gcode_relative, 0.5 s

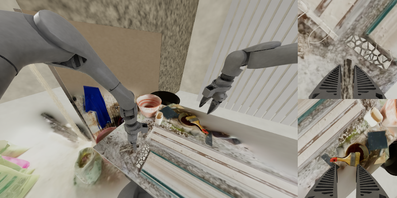R 510 -370 256, 17 0 -99, 93 34 16, 60. L 385 121 16, 0 0 -100, -98 -20 0, 39. Base. Camera 45 26 638, 84 -1 -54, 0 -100 1

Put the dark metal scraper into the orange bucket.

T2 G91 G1 X0.6 Y0.0 Z-0.8 A0.0 B-0.1 C0.1 S18.4
